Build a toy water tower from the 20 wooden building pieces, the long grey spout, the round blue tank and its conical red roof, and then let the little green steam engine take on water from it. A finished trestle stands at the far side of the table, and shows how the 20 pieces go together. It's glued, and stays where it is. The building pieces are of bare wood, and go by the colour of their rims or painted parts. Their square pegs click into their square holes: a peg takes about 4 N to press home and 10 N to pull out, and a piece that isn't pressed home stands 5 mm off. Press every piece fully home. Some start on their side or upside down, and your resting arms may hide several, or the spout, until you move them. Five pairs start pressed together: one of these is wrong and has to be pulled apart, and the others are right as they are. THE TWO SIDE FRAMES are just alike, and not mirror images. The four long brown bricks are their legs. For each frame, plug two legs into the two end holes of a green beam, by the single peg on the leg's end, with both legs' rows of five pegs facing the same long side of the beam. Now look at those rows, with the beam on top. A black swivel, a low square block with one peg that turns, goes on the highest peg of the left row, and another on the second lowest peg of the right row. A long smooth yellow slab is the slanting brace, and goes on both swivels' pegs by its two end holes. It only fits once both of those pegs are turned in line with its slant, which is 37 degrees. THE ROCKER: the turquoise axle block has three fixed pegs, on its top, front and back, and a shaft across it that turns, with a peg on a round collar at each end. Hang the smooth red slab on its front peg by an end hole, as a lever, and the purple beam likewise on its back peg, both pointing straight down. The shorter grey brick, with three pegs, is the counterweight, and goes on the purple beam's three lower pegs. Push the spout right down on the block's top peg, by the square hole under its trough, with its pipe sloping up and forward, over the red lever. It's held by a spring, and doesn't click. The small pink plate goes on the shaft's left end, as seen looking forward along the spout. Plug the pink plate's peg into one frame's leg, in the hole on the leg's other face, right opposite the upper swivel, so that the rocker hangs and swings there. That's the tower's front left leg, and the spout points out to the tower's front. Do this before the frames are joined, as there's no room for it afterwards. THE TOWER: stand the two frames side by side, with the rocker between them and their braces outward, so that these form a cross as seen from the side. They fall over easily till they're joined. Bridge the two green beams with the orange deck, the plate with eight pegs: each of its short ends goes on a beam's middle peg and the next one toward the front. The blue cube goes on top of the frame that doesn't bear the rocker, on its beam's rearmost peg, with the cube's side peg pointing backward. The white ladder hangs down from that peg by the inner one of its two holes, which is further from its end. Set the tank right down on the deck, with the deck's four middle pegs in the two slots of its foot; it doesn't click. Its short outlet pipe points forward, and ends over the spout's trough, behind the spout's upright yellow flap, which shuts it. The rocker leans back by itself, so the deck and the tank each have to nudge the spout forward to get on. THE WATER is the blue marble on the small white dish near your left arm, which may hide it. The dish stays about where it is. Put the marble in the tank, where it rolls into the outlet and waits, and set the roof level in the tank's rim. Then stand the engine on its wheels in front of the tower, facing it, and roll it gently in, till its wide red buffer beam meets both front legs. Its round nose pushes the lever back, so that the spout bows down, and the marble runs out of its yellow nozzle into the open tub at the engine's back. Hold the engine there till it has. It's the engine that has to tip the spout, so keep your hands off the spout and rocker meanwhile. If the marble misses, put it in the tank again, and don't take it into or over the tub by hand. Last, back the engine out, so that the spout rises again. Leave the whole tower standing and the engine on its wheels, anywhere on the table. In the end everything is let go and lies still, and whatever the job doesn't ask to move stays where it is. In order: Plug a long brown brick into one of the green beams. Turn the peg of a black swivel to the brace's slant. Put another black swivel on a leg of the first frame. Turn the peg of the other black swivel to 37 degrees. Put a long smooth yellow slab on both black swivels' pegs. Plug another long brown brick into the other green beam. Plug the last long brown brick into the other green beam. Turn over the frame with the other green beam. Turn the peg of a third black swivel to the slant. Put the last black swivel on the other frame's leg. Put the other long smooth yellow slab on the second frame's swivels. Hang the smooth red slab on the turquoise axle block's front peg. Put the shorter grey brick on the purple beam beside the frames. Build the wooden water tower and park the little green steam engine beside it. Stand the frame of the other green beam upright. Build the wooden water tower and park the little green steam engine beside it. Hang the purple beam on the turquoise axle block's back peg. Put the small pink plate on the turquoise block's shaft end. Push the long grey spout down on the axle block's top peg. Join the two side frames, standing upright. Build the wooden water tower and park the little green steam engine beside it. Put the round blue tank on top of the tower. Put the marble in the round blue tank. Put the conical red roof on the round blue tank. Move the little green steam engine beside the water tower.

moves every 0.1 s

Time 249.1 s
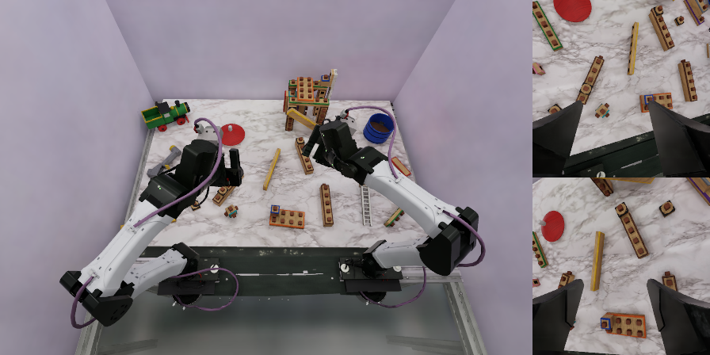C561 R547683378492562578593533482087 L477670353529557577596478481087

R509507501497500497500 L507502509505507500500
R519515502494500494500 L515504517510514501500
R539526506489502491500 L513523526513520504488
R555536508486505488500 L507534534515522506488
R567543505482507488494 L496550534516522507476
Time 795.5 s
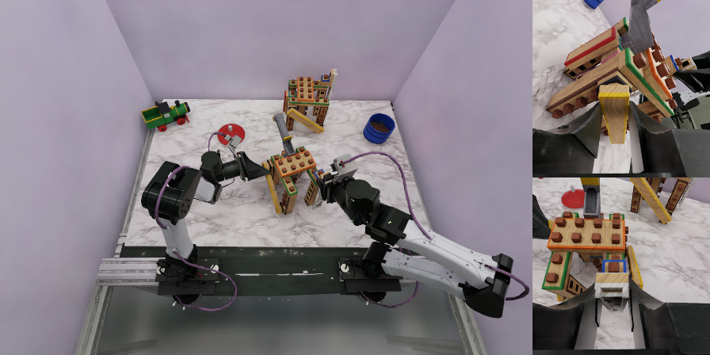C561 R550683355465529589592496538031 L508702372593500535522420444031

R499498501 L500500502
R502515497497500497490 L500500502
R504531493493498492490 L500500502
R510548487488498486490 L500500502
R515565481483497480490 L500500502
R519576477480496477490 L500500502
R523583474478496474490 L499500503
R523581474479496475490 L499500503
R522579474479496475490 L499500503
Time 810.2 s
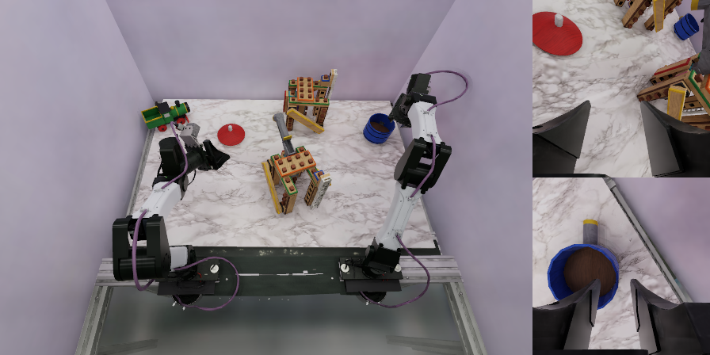C561 R641707434535577554583500445042 L467696384557531576577449463066

R499502500
hold
R500498502
R500498502
R500498502
R500498502
R500498502
R500498502
R500498502
R500498501
R500497501
R500497501
R501506504502500499500
R502516507503501499500
R502523505502501499500
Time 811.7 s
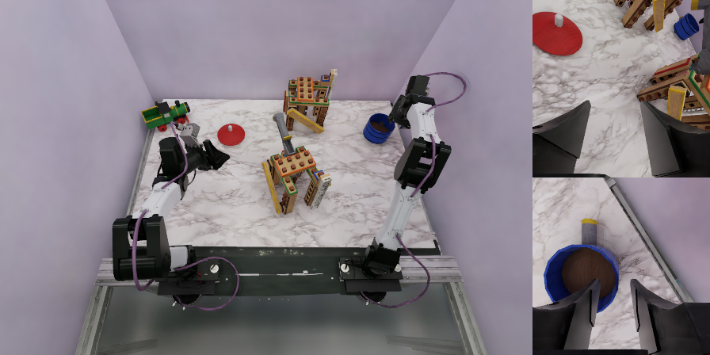C561 R641710434535577554583500445042 L467696384557531576577449463066

R501527500500501500500
R501519500
R502511501
R502504502
R501503502
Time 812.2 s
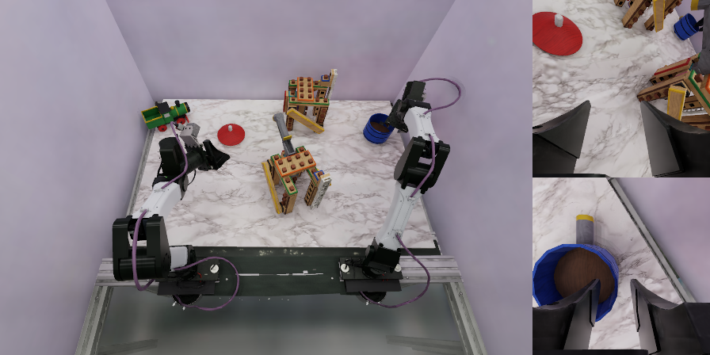C561 R641714434535577553583500445042 L467696384557531576577449463066

R500504500
R500504500
R501504499
R501502499
hold
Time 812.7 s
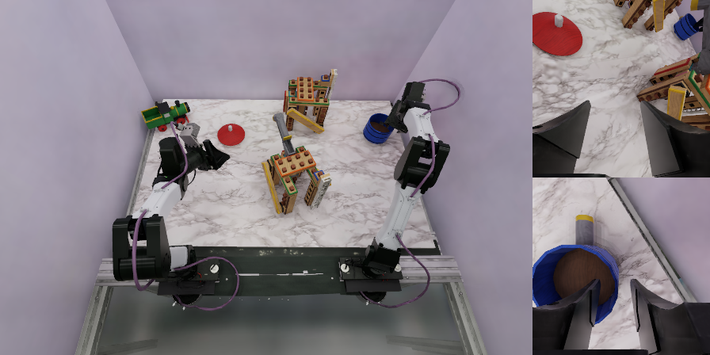C561 R641715434535577554583500444042 L467696384557531576577449463066

R501501499500501500460
R501500500500501500460
R501499500500500500473
hold
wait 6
R496488496498498501498 L514490495512511505500
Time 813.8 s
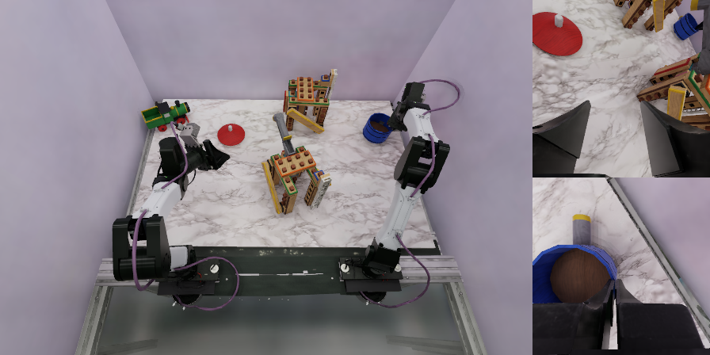C561 R641716434536577553583500444004 L467696384557531576577449462066

R494477492496497502497 L528480490525523511500
R484460483494492503497 L545474479535533514500
R475445477493488503497 L557472468541540516500
R463435465491483504497 L556478462538537513500
R456423453491480504497 L548486461533533511500
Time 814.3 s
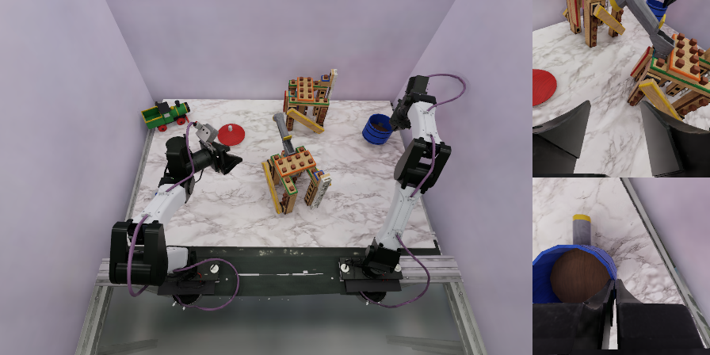C561 R637709428529584547587498450004 L482685378580512559561481423066

R449410445493478504497 L533497468523523508500
R445403441495477504497 L523502475516517506500
R444407440497477504497 L513507483509510504500
R444417438497478503497 L507510488504506503500
R439432440497478502498 L505512490501503502500
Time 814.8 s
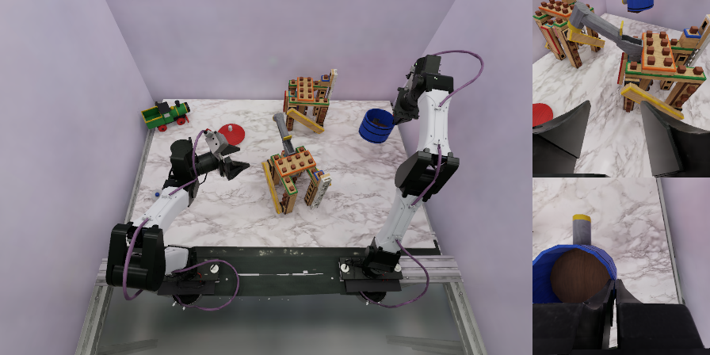C561 R620680411515587547596498472004 L488682373588506547547500412066

R434440443498478502497 L504513491499502502500
R426445451502478501498 L504513491498502502500
R422447456506478500497 L503513492498502502500
R418452460510479500498 L502512493498502501500
R417459463511480500498 L501510495
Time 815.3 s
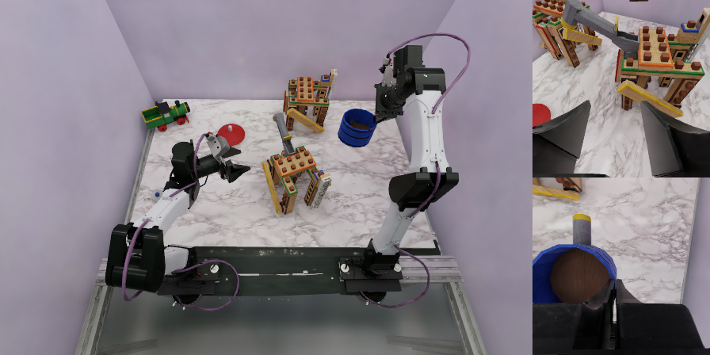C561 R590664398501585552600499500004 L489684371589507546546500411066

R418468462511481500498 L501506497
R420473467512484501498
R424476465513485503498
R428475464515486505498
R438475464515487506498
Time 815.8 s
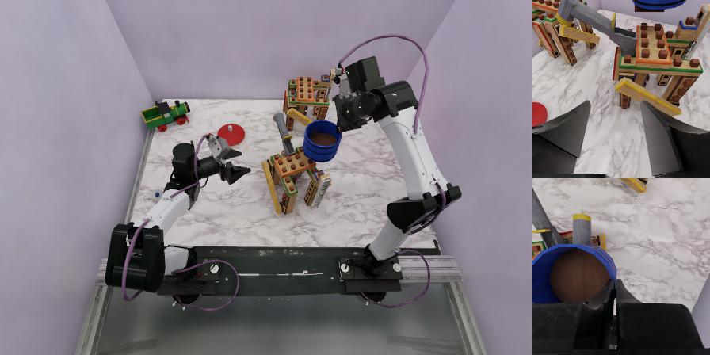C561 R557659382485581557596498529004 L489685370589507545545500411066

R446474466516488508498
R462485476513492507498
R475496485509495505498
R491508494505500502498
R499515499503502501498
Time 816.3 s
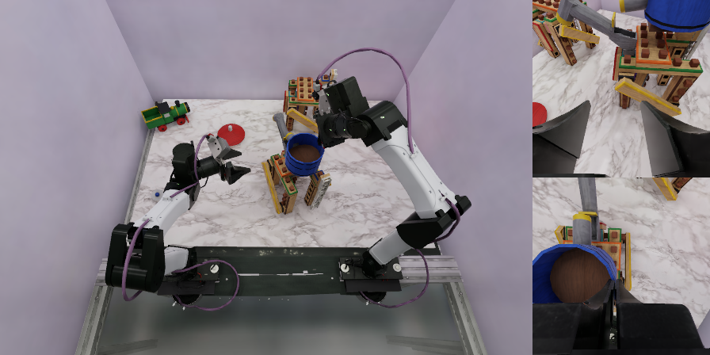C561 R544661373476578558591498541004 L489685370589507545545500411066

R501509500503502501498
R501497500505502503498
R499485502507501505498
R499486501506501504498
R500487500505501504498
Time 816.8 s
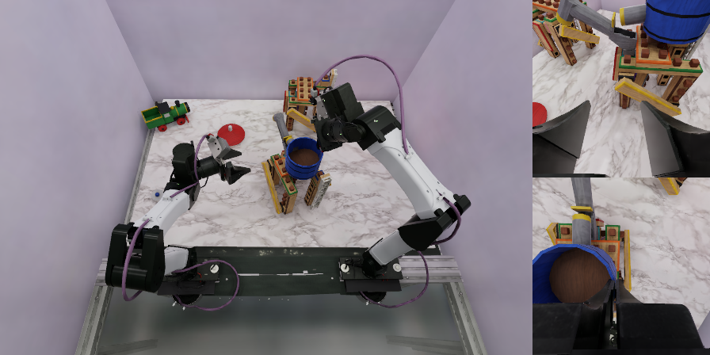C561 R545664373478579558592497540004 L489685370589507545545500411066

R500488500505501504498
R500489499505501503498
R500492500504501502498
R499496500
R498501501
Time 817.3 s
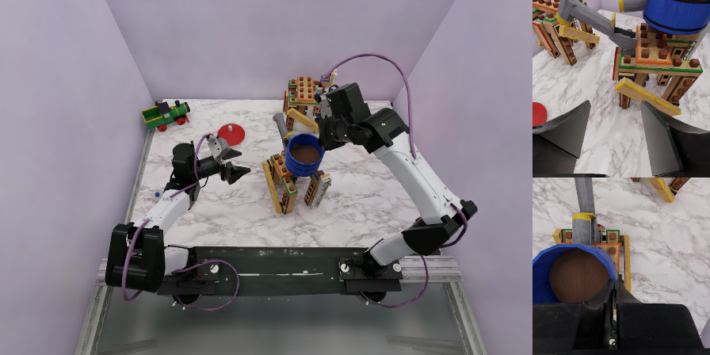C561 R545660372476574562592498539004 L489685370589507545545500411066

R499504501
R499504501
R499504501
R499503501
R499503501
R499503501
R499503501
R499503501
R499502500
hold
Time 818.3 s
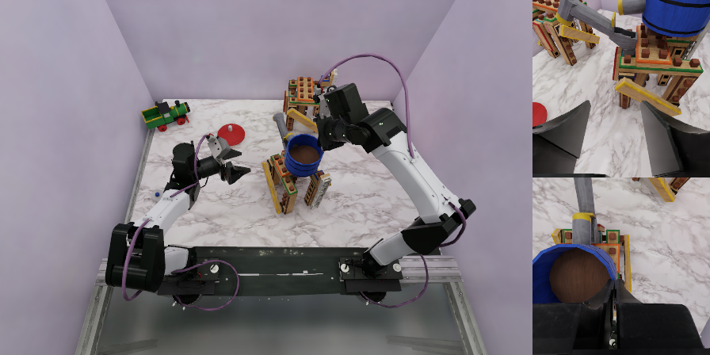C561 R544661373476575562592498539004 L489685370589507545545500411066

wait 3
R500503501499500500498
R500507502499500499498
R498507505
R497507508
R496505510
R496501510
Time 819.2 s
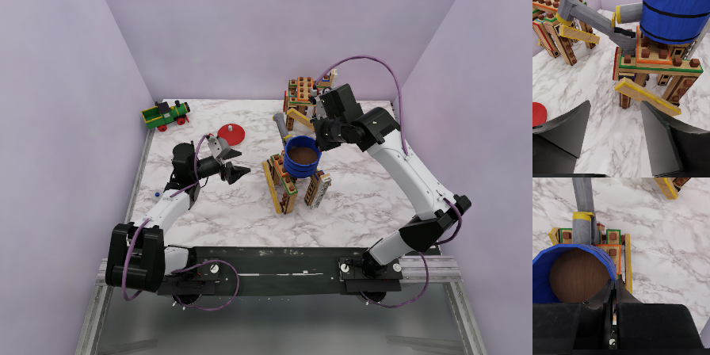C561 R543665374477577560592497539004 L489685370589507545545500411066

R498497508
R499494506
R500493505
R500493505
R500493505
R500493505
R500493505
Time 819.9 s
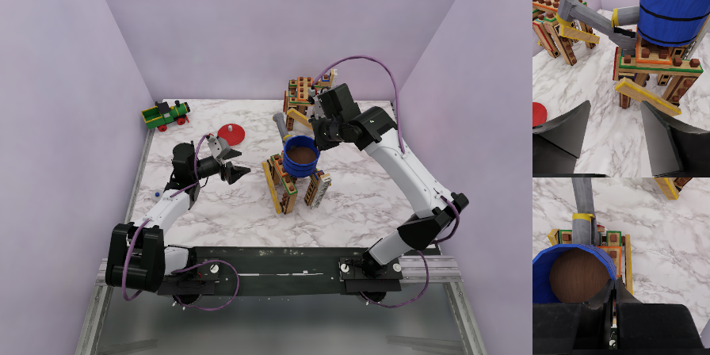C561 R543665375477577560592497539004 L489685370589507545545500411066

R499494503
R499495502
R500497501
hold
hold
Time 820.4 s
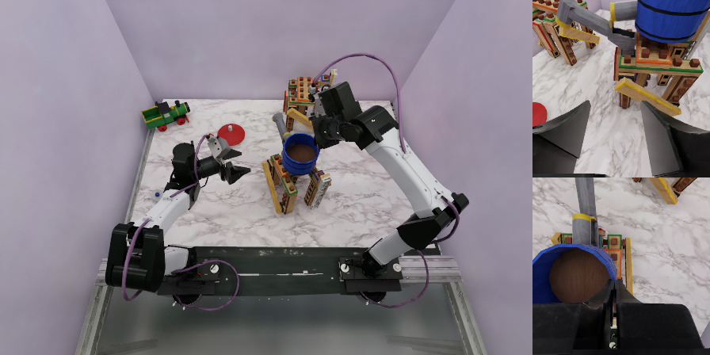C561 R542663375476576561592497539004 L489685370589507545545500411066

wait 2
R501503500
R502505500
R502505500
R502506499
R502507498
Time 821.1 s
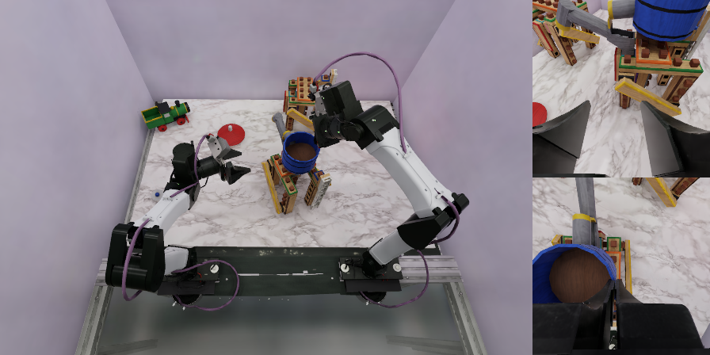C561 R542663376476575562592497539004 L489685370589507545545500411066

R502507497
R502507496
R502507496
R502506497
R501502497500500500498
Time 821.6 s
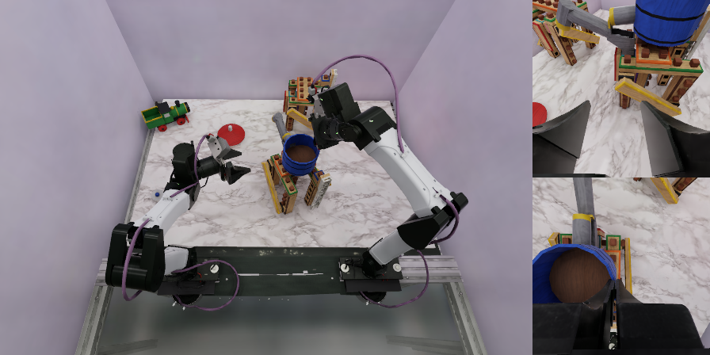C561 R543665376477576560592497539004 L489685370589507545545500411066

R501499498
R501499498
R501500498501500500498
R501501498
hold
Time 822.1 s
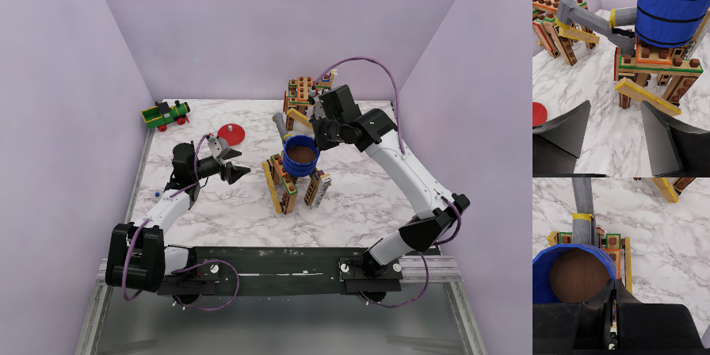C561 R543666376476576561592497539004 L489685370589507545545500411066

hold
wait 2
R500502500
R500503501
R500505501
R501507500
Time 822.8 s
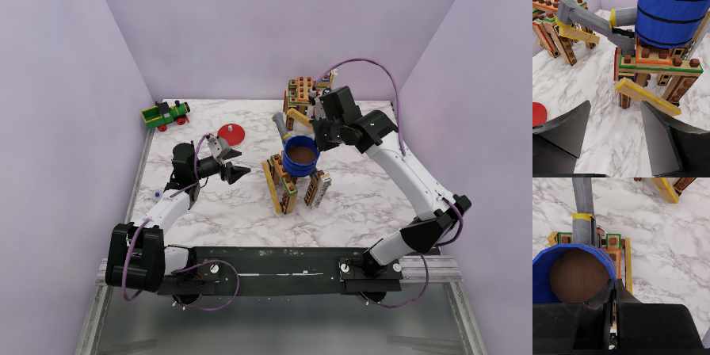C561 R543666375476575561592497539004 L489685370589507545545500411066

R501507500
R501507501
R500506501
R500505501
R500504501
R500504501
R500504501
R500504501
R501504501
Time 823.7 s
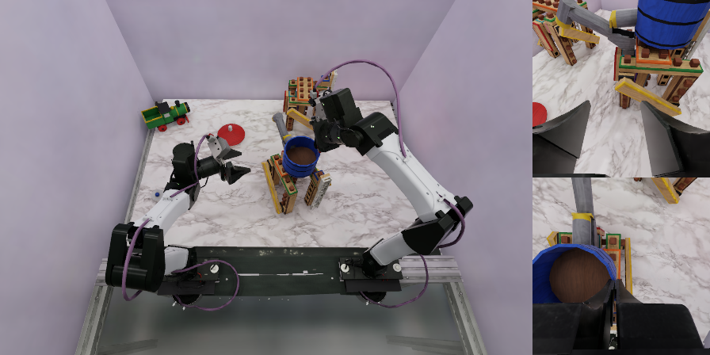C561 R543667375476575562592498539004 L489685370589507545545500411066

R501504501
R501502501
hold
R501501500500500499537
R501500500500500500537
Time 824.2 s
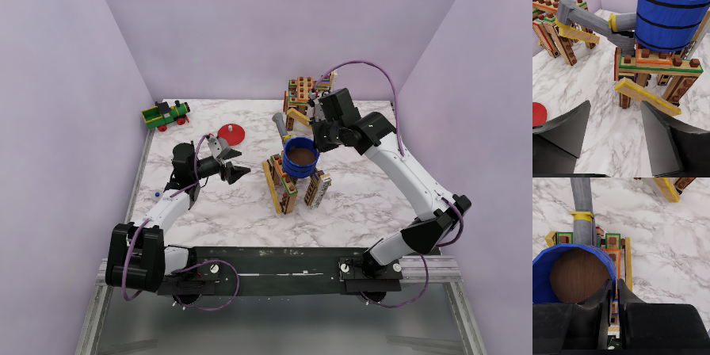C561 R543668376476576561592497539023 L489685370589507545545500411066

R501500500500500500531
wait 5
R499499499
hold
hold
hold
hold
R501492496498499499500 L490511510492492502500
R503484493497499497500 L480522520484485503500
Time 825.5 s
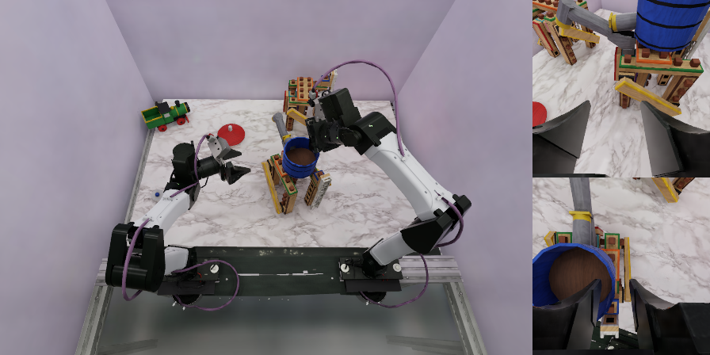C561 R543667376477576561592496539040 L489686371588509546546498411066

R508474493498498499500 L462532533475475505500
R512469493499498500500 L448536543471468506500
R530472492501499502500 L434539543468463507491
R544474494503501504500 L428542537467462508491
R560496493503504503500 L423546525465462508489
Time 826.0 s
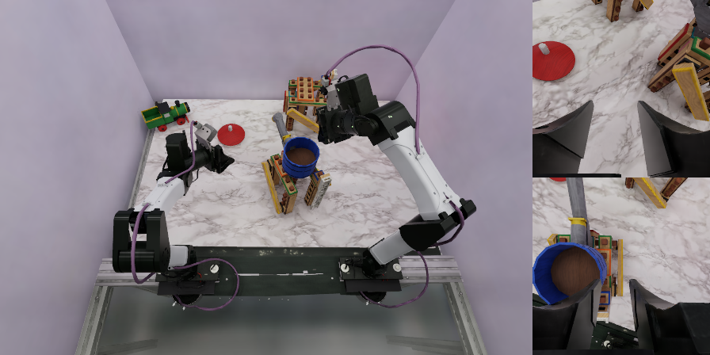C561 R551657377476573564593498538040 L470698385565534568576477439057

R568513490503505503500 L420547516464462509495
R560530487501504502500 L418547503463462509491
R548535493501503502500 L417545493462463510494
R530531497502501502500 L418543479461464510491
R521527499502500502500 L419540469460465510495
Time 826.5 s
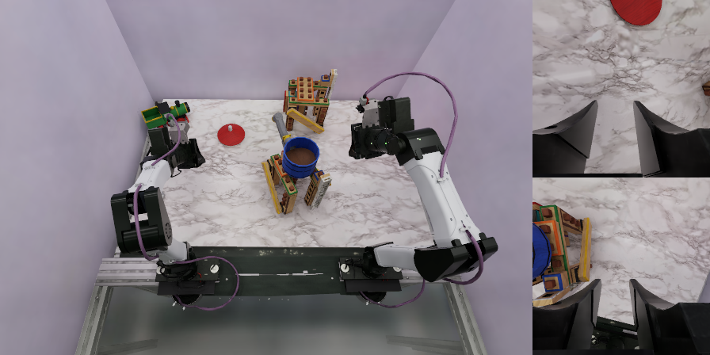C561 R576671371483576563596498528040 L440713388528568567595471490045

R511513500503499502500 L422536458460466510491
R505503501504499502500 L424531450460467510494
R500496502505499502500 L431524445462470509492
R499496502504499502500 L437518443464473508495
R499497501503499502500 L449511447468478506495
